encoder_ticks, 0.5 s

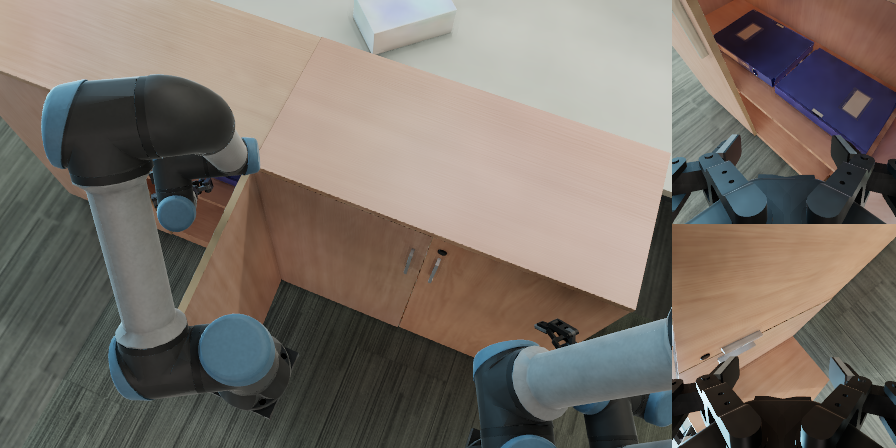R joints -246 -65 158 -154 -58 -28, 300 -278 -58, 32 58 -75, -61 -48 -63, 85. L joints -151 -49 118 -18 83 -190, 355 637 -114, 49 42 -76, 66 -75 2, 84. Camera -133 15 1213, 37 16 -91, 39 -92 0
-753,1304,3848,292,1386,1729,85,333,1485,3394,1838,2992,-114,84

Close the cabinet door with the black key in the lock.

-753,1304,3848,292,1386,1729,85,-48,1274,3506,2283,2618,-681,85
